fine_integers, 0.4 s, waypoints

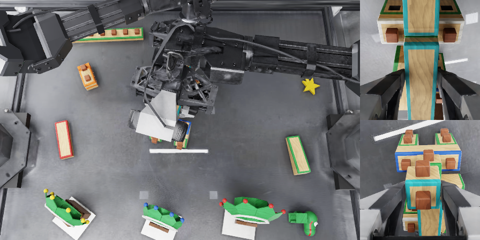R 48 14 184, -15 4 -99, 25 97 0, 31. L 162 -8 135, -37 9 -92, -25 -97 1, 31. Camera -156 -1 806, 29 0 -96, 0 -100 0
4808,1395,18387,-3751,-29661,-276,3098,16241,-794,13454,-30176,3811,5986,3130

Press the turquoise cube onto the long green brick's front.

5061,2077,17890,-3717,-29624,-265,0,16256,-821,13445,-30155,3712,6035,0
